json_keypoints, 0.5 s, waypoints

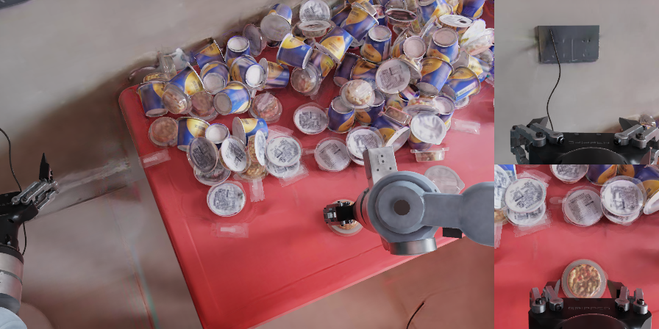R 360 -295 37, 34 -7 -94, -21 -98 0, 71. L 549 224 243, 96 -11 -24, -12 -99 -3, 104. Camera 102 -2 887, 44 -15 -89, -33 -94 0
{"right": {"points": [319.8, -286.0, 149.3, 369.9, -250.3, 36.6, 351.0, -339.3, 36.8]}, "left": {"points": [433.1, 237.7, 271.0, 541.3, 162.7, 241.0, 556.6, 285.3, 244.3]}}

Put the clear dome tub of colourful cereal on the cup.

{"right": {"points": [323.0, -288.3, 135.2, 369.5, -267.5, 22.4, 356.8, -327.2, 22.6]}}
